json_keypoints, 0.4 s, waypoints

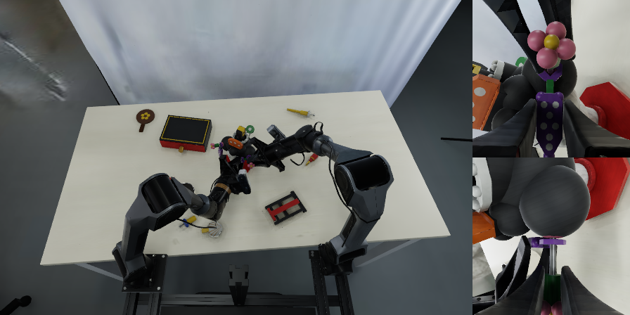R 315 -67 134, 10 71 -69, -29 -64 -71, 12. L 327 -22 110, 85 -47 -23, -39 -27 -88, 19. Camera -161 4 934, 53 -2 -85, -5 -100 -1
{"right": {"points": [302.3, -152.9, 216.8, 319.6, -56.9, 145.0, 310.2, -77.6, 122.3]}, "left": {"points": [224.4, 34.2, 137.7, 319.1, -27.2, 92.5, 334.5, -16.5, 127.0]}}

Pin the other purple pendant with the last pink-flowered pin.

{"right": {"points": [310.2, -152.0, 213.2, 326.0, -59.9, 137.2, 320.1, -72.8, 123.0]}, "left": {"points": [226.8, 34.3, 137.6, 324.1, -25.3, 98.4, 334.1, -18.3, 120.8]}}
